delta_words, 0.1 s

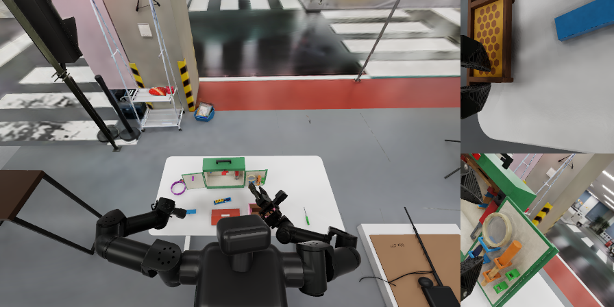R 123 1078 604, -26 28 92, 71 70 -1, 70. L -471 1233 466, -42 90 7, -14 1 -99, 16. Camera 1263, -2 79 62, 100 2 0

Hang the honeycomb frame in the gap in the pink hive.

R close 1 L near 3 tipaway 0 close 16
